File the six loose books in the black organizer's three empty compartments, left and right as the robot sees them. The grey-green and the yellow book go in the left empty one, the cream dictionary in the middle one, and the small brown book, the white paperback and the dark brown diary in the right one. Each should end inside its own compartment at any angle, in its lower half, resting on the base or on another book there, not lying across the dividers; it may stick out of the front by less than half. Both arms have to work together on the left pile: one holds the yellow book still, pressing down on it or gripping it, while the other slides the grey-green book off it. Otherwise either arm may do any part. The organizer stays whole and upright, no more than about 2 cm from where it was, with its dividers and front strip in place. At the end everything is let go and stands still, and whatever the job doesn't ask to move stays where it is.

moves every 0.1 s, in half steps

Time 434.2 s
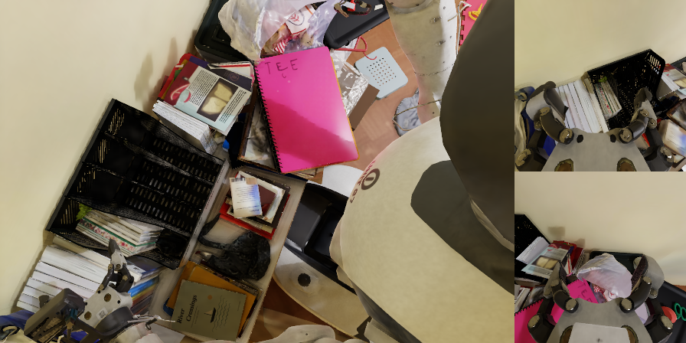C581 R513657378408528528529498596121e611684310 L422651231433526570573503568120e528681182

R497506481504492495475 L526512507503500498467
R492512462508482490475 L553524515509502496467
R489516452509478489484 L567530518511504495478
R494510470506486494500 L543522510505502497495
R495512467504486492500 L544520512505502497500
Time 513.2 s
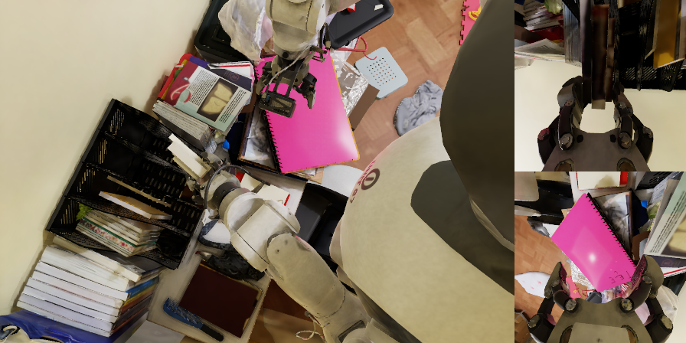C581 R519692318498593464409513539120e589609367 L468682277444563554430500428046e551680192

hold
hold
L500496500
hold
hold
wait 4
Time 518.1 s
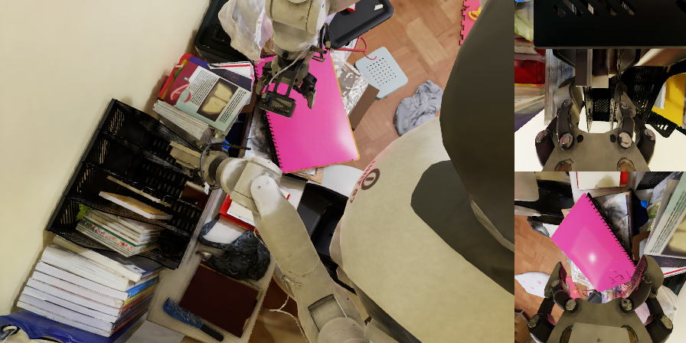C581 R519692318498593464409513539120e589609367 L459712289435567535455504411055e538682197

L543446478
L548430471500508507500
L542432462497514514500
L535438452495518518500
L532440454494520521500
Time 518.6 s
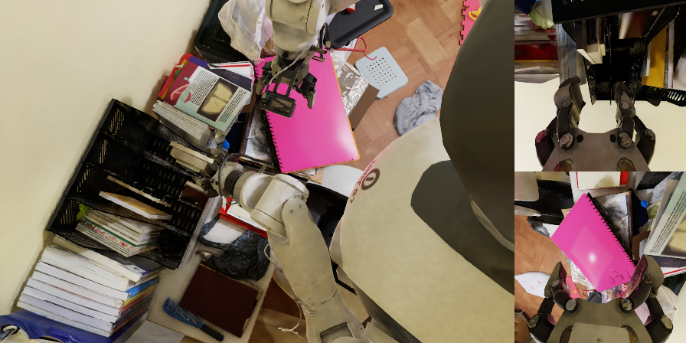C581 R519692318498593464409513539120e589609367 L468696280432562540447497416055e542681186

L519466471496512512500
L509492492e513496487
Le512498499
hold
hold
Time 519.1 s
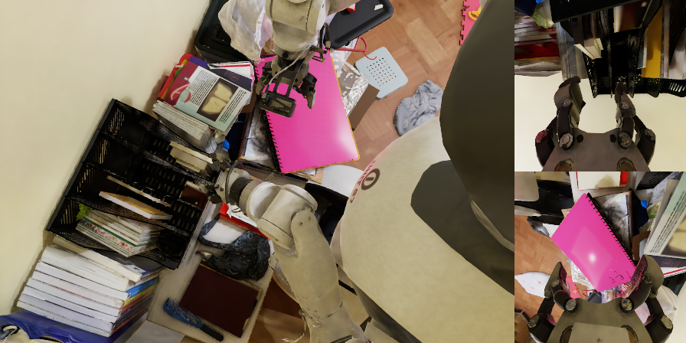C581 R519692318498593464409513539120e589609367 L470693278432560542444494418055e543681181

hold
hold
hold
hold
hold
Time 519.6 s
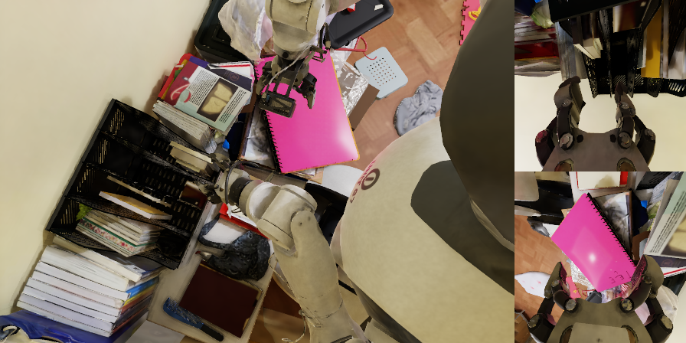C581 R519692318498593464409513539120e589609367 L470693277432560542444494418055e543681181

hold
hold
hold
hold
hold
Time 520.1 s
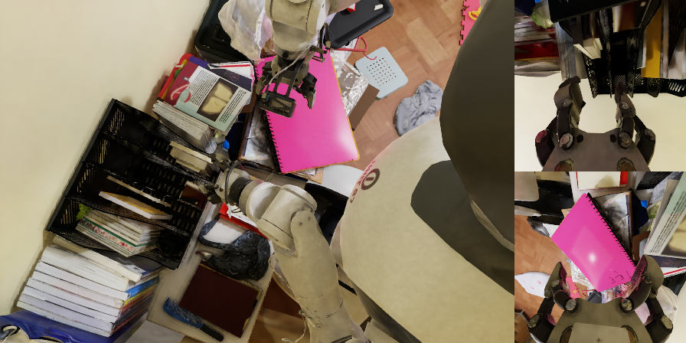C581 R519692318498593464409513539120e589609367 L470693277432560542444494418055e543681181

done
